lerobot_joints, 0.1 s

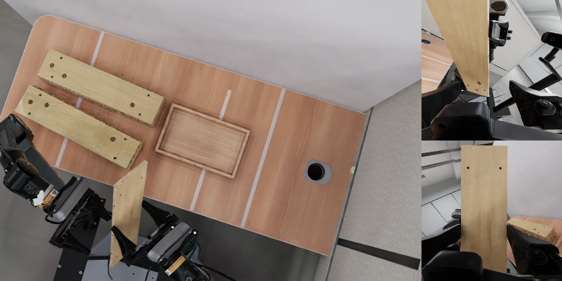R joints 54 6 -39 7 38 27, 47 -35 369, 45 89 2, 77 -38 -52, 91. L joints -123 6 -42 11 60 -48, -21 41 314, -32 -90 -30, -81 9 58, 99. Camera 137 -197 1521, 12 4 -99, 33 -94 0
{"right_j1.pos": 53.9, "right_j2.pos": 5.6, "right_j3.pos": -38.7, "right_j4.pos": 6.8, "right_j5.pos": 38.2, "right_j6.pos": 26.9, "right_grip.pos": 92, "left_j1.pos": -123.0, "left_j2.pos": 6.3, "left_j3.pos": -42.3, "left_j4.pos": 11.4, "left_j5.pos": 59.6, "left_j6.pos": -47.5, "left_grip.pos": 99}

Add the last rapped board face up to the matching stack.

{"right_j1.pos": 58.3, "right_j2.pos": 7.1, "right_j3.pos": -38.9, "right_j4.pos": 8.6, "right_j5.pos": 32.8, "right_j6.pos": 28.4, "right_grip.pos": 51, "left_j1.pos": -127.0, "left_j2.pos": 6.4, "left_j3.pos": -41.7, "left_j4.pos": 16.1, "left_j5.pos": 56.5, "left_j6.pos": -51.2, "left_grip.pos": 100}
